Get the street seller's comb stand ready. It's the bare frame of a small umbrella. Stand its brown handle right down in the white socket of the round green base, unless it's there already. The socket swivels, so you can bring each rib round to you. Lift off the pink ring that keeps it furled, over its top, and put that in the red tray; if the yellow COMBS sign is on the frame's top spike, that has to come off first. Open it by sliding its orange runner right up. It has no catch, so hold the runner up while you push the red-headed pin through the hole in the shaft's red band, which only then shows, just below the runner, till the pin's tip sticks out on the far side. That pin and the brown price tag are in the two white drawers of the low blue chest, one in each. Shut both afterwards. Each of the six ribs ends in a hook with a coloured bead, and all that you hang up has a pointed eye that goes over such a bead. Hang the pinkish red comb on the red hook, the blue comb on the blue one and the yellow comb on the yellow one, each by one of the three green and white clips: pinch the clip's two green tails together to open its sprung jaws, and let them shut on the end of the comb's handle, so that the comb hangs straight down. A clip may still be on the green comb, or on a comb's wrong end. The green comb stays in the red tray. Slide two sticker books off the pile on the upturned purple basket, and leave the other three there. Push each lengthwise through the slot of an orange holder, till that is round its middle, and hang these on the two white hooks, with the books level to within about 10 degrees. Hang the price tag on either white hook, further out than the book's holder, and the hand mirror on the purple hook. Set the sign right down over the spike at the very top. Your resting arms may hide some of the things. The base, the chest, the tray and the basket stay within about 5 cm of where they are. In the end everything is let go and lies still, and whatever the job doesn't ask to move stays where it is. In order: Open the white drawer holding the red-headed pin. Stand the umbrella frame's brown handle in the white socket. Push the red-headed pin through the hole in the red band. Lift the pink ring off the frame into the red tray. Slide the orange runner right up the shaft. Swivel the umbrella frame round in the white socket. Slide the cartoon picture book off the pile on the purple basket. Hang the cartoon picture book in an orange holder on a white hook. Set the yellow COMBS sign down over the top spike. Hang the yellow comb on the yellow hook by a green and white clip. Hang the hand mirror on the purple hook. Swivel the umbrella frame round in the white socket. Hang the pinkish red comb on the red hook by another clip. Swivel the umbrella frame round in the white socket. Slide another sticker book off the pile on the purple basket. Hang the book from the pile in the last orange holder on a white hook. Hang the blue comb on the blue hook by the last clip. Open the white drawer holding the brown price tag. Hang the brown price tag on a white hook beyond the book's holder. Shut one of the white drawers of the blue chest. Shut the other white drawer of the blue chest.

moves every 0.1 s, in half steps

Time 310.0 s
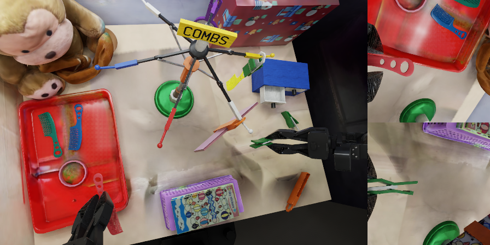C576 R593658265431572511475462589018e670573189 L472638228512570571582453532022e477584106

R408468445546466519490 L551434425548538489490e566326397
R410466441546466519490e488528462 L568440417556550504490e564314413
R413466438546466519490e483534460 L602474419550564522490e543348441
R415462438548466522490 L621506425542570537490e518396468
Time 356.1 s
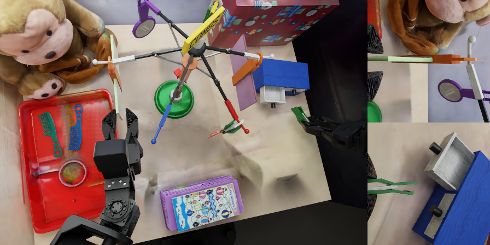C576 R639666286470583547585500553018e675558190 L481632281489549586599500512022e472612146

L505476458
L485490454496496498520
L464514460488492497520
L438550483480486496516e497502512
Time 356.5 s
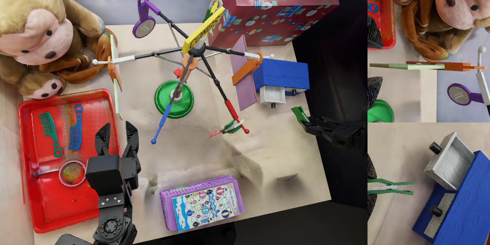C576 R639666286470583547585500553018e675558190 L478634273488555583599499515039e473611142

L421572505478484495506e489510539
L408586515476484495500
L412586516475484493500
L414586516475482493500
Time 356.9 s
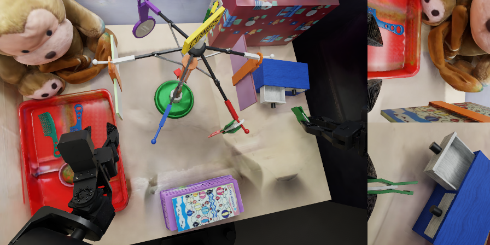C576 R639666286470583547585500553018e675558190 L462652274483569570597498525042e471613152

L413584518476482495500
L416586516477484493500e466498569
L418586517475484493500e457492572
L424568511478486497500
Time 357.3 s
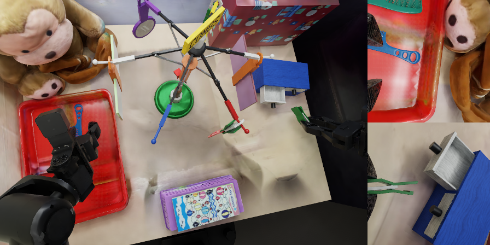C576 R639666286470583547585500553018e675558190 L446669277479581555593500536042e466613165

L446548512486490496500
L473522507494496497500
L487504505
L498496504
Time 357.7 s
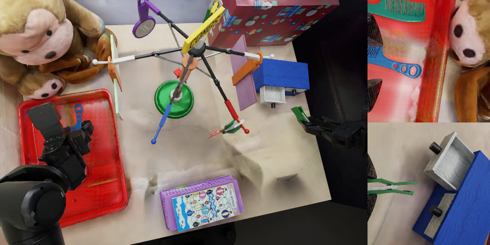C576 R639666286470583547585500553018e675558190 L442674278479584550592500538042e464612170

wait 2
L497514512500506500500
L493530521500514500500
L490538521498518502500
L492538519498516502500
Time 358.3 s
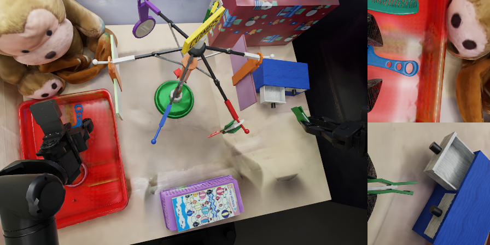C576 R639666286470583547585500553018e675558190 L440679282484584552596500530042e459610172

L494530515500508502500
L497524512
L501514506
L500504502
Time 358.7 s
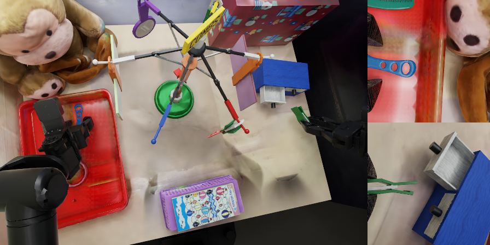C576 R639666286470583547585500553018e675558190 L440683284485584553596500528042e457609173

L500502500498502500460
L500502500498502500460
L500502498500500500468
L503504494500500500479
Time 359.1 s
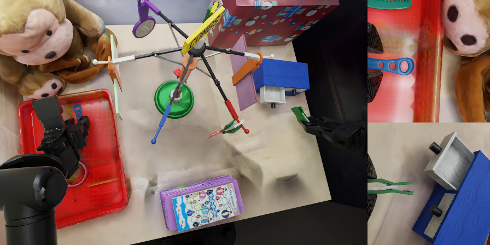C576 R639666286470583547585500553018e675558190 L439683284485583553596500527023e456609174

L503504494498500500479
L502504496498500500479
L499482490498494500490
L498458484500490500490
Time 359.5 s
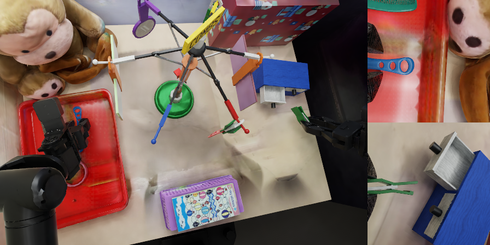C576 R639666286470583547585500553018e675558190 L440681282484585551596501529023e459610174

L498432484504472498490
L496422481504458500490
L504420480504448498490
L502416480506444499490
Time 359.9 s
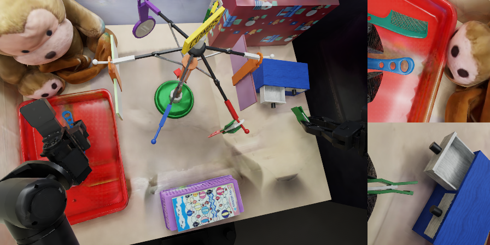C576 R639666286470583547585500553018e675558190 L439668276468584543583503556023e474615175

L505430489506456497490e578510523
L503446490506466497490e533502510
L493472493502482500490
L500488502
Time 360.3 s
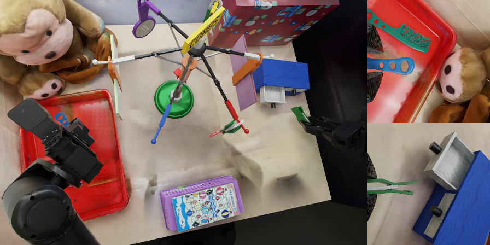C576 R639666286470583547585500553018e675558190 L440660273461584537571501571023e484616177

L496494504
L496494504
L496494502
L496494502
L498494504
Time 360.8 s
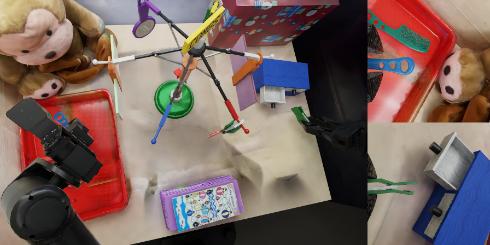C576 R639666286470583547585500553018e675558190 L440660274461584537570501571023e484616178

L500496502
hold
hold
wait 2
R477492493510490499490 L519490488510506487490
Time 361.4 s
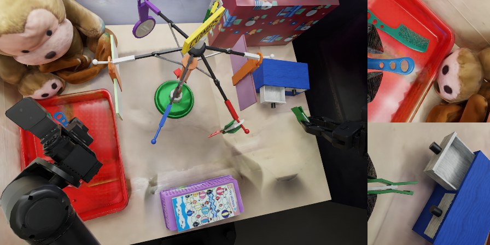C576 R638665286470582548584499555018e675559189 L441659274463584540571498570023e484616176

R453486487523480497490 L539480476521510474490
R417482466535466496490 L558466452533516460490
R396478458545454495490 L578456439540524448490e482498373
R385478450547450495490 L570464417545528459490e472480322
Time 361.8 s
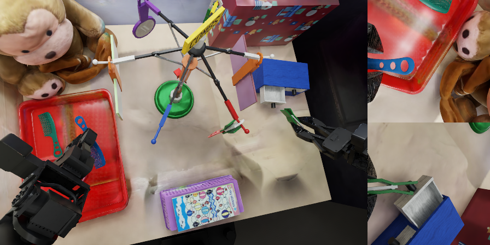C576 R621659283457567560566477572018e675561181 L456650267497576565574458553023e483615158

R387482447547450493490e488530460 L563476409547532473490
R388480445547450493490e486536468 L575484394554540486490e483406262
R389474451549452496490 L582484381563546493490e484366259
R395472454551450494490 L600490363566556508490e491346282
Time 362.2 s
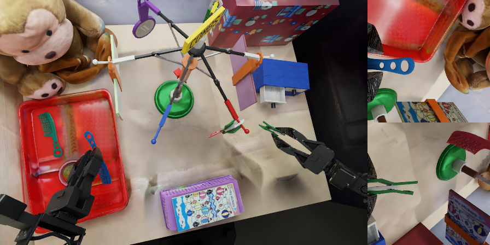C576 R598653272437547562535446577018e672567177 L464646255514552584576439524022e481604126

R395472452553450494490 L620492347568566518490e499348321
R397472454553450494490 L645496342552570534490e498356359
R395470454551450494490 L657506343535566546490e494370393
R394468460553450494490 L660510370503554557490e485378420
